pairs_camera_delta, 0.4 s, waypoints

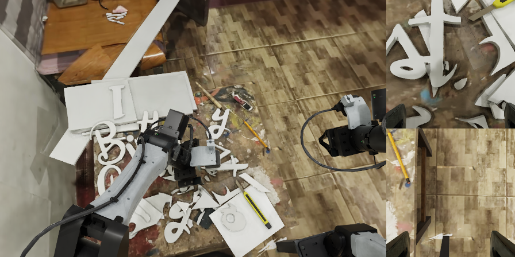R 373 24 651, -10 2 100, 97 -21 10, 68. L 21 119 742, 53 37 76, 5 88 -47, 85. Camera 803, 0 -43 -90

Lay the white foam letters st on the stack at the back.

R: position x=+0 y=+0 z=+0 grip=-1 | L: position x=+47 y=-25 z=-1 rotation rx=+0.2 ry=+2.9 rz=-0.6 grip=+1
